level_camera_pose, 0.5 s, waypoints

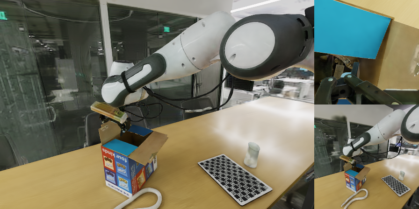R -221 339 661, -27 95 16, -91 -30 28, 88. Camera 608, -1 30 95, 100 3 0
R445585415473595516409470528088

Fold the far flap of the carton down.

R460583406495600503409494542088
